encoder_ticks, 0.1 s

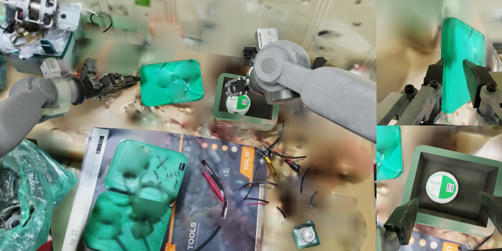R joints 26 58 -75 80 135 -35 46, 632 -97 122, 37 9 -93, 20 -98 -1, 74. L joints -6 -60 86 -34 -144 31 32, 697 199 23, 51 -69 -52, 10 -55 83, 23. Camera 115 16 1010, 42 3 -91, 6 -100 0
2347,2711,1191,2959,3580,1653,2571,74,1981,1369,3029,1665,404,2401,2412,23

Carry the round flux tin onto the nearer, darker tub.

2335,2735,1166,2908,3501,1617,2478,74,1937,1427,3024,1559,387,2378,2355,24
